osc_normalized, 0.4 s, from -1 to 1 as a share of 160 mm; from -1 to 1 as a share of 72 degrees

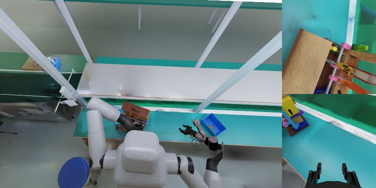R 277 -357 163, 54 56 -62, 60 -78 -18, 48. L 312 61 154, 47 12 -87, 86 14 48, 30. Camera 12 8 1196, 49 1 -87, 6 -100 2

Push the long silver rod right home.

[0.000, 0.000, 0.000, 0.000, 0.000, 0.000, -0.37, 0.019, -0.080, -0.076, 0.112, -0.072, -0.240, 0.11]
